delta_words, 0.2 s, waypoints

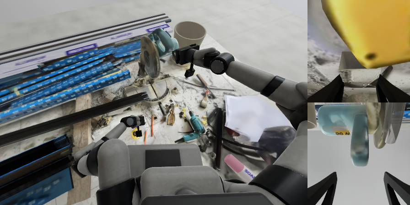R 144 412 529, -39 42 82, -90 1 -43, 64. L -94 920 331, -5 95 32, -99 0 -15, 41. Camera 946, 3 88 48, 100 -3 0

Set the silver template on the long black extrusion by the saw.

R right 0 tipaway 0 open 1 L right 2 up 13 near 1 tipaway 0 close 41
